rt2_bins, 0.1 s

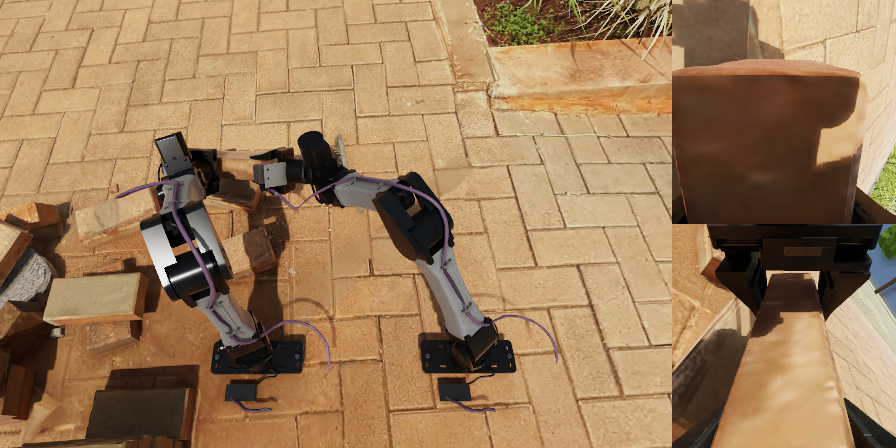R 422 249 152, 24 95 -22, 68 0 74, 51. L 445 367 138, 73 0 -68, 68 -4 73, 50. Camera -170 34 966, 47 2 -88, 0 -100 -2

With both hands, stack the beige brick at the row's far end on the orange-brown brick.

0 128 128 126 127 130 128 226 128 128 127 127 129 128 226
